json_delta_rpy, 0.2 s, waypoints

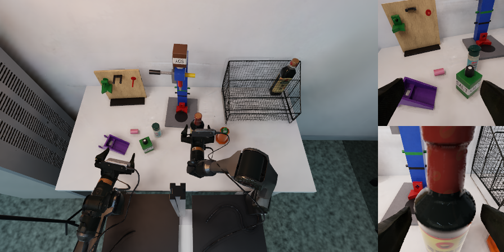R 305 -56 138, 94 -5 -33, -4 -100 3, 92. L 173 269 159, 93 -13 -35, -19 -97 -13, 100. Camera -110 0 965, 46 -2 -89, 0 -100 2

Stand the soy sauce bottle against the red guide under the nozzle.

{"right": {"position": {"x": 2.7, "y": 2.8, "z": -2.0}, "rotation": {"roll": 1.0, "pitch": 0.6, "yaw": 0.8}, "grip": 0.92}}
